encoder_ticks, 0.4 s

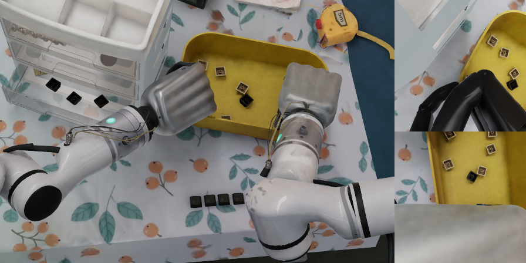R joints 42 -103 22 -104 -16 102 -64, 394 -246 70, 20 23 -95, 94 -33 11, 14, tips -10 99 109, -27 114 136, -27 80 81, -39 88 64, -56 85 55. L joints -70 -115 -8 -61 70 47 64, 426 -86 48, 38 -7 -92, 29 -94 19, 3, tips 1 100 105, 23 108 136, 24 80 83, 37 88 66, 53 88 56. Camera 2 9 866, 41 -13 -90, -7 -99 11
2530,880,2301,861,1862,3207,1323,14,-10,99,109,-27,114,136,-27,80,81,-39,88,64,-56,85,55,1254,737,1953,1355,2842,2588,2777,3,1,100,105,23,108,136,24,80,83,37,88,66,53,88,56

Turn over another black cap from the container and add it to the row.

2524,914,2202,746,1844,3328,1250,6,-10,99,110,-27,115,136,-27,80,81,-39,88,64,-56,85,55,1254,737,1953,1355,2842,2588,2777,0,1,100,106,23,108,136,24,80,83,37,88,66,53,88,56
